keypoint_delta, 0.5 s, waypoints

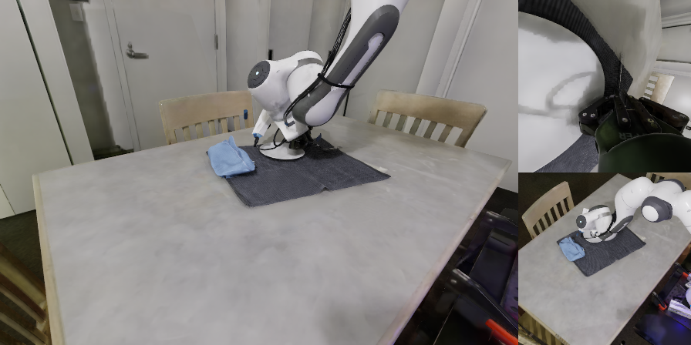R 178 287 793, 51 65 56, 37 -75 54, 12. Camera 310, 2 46 89, 100 -4 0

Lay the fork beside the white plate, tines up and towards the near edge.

R486475481495509494503493506
